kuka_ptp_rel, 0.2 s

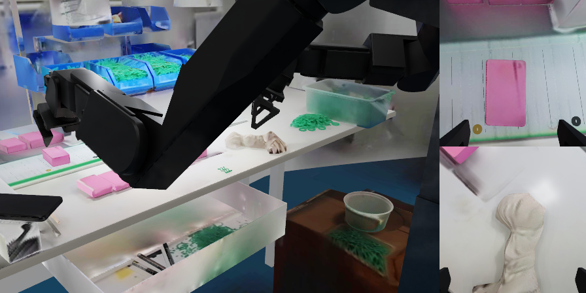R joints -34 39 52 -101 -49 -3 68, 431 -154 67, 31 28 -91, 68 -73 1, 99. L joints 38 -17 -13 62 21 -1 -64, 621 276 64, 55 -3 -83, -8 -100 -1, 68. Camera -278 641 405, 68 -64 -37, -68 -73 1

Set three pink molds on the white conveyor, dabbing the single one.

R: PTP_REL {A1 4.30, A2 3.60, A3 -3.57, A4 -3.21, A5 0.00, A6 -4.10, A7 -4.76}
R: GRIP(99.6)
L: PTP_REL {A1 -5.33, A2 -0.89, A3 1.23, A4 9.72, A5 -0.54, A6 3.25, A7 -1.67}
L: GRIP(69.0)
